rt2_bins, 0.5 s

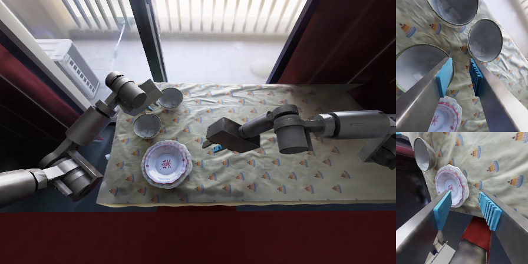R 303 -53 187, 9 50 -86, -14 -85 -51, 40. L 514 191 150, 39 -9 -92, 52 -80 30, 26. Base. Head 0 62. Camera 61 0 767, 47 -1 -89, 0 -100 1

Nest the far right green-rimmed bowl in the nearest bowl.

0 128 128 128 128 128 128 116 165 122 107 142 112 130 167 128 128 128 128 128
